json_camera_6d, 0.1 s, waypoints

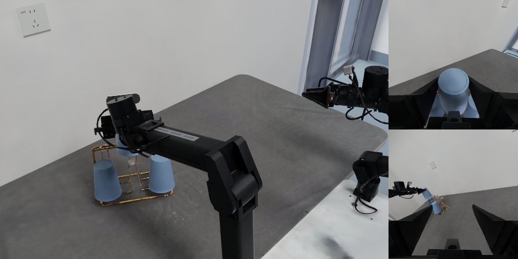R 341 -108 1135, -92 -12 38, 39 -20 90, 90. L -187 -25 1058, -23 -21 95, 97 -15 20, 62. Camera 859, -1 -83 -56
{"right": {"position": [0.341, -0.108, 1.135], "rotation": [0.036, -0.972, -0.232, 0.394, -0.199, 0.897], "gripper": 0.090}, "left": {"position": [-0.187, -0.025, 1.058], "rotation": [-0.101, -0.966, -0.237, 0.969, -0.149, 0.197], "gripper": 0.062}}

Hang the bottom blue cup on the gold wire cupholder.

{"right": {"position": [0.341, -0.108, 1.135], "rotation": [0.037, -0.972, -0.232, 0.394, -0.199, 0.897], "gripper": 0.090}, "left": {"position": [-0.186, 0.002, 1.076], "rotation": [-0.101, -0.966, -0.237, 0.968, -0.150, 0.199], "gripper": 0.020}}
